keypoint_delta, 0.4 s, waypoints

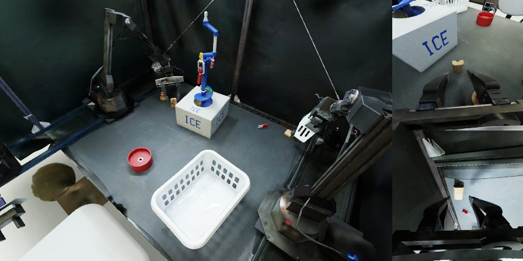R 433 606 554, 6 91 40, -68 33 -65, 46. L -125 617 811, 19 50 -85, -98 0 -21, 46. Camera 654, 0 73 68, 100 0 0

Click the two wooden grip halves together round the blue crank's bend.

R500500500497501497503498503 L502507488501501499501501500
